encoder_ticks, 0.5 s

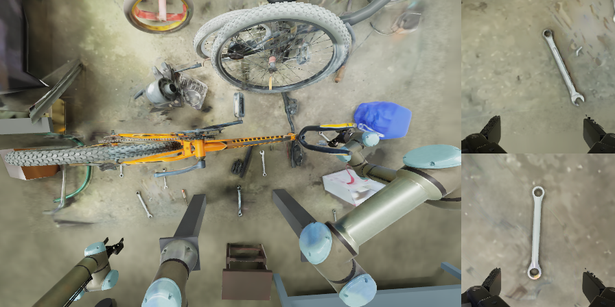R joints 37 -3 90 -178 -90 -99, 434 -657 113, 0 0 -100, -73 68 0, 88. L joints 183 -22 109 -178 -100 -81, -113 810 255, 18 1 -98, -9 -100 -3, 88. Camera 517 76 1243, -13 -2 -99, -6 -100 3
2472,2015,3072,24,1025,919,88,4130,1799,3294,18,908,1125,88

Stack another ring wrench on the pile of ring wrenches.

2472,2015,3072,24,1025,919,88,3903,1978,3058,39,885,904,88
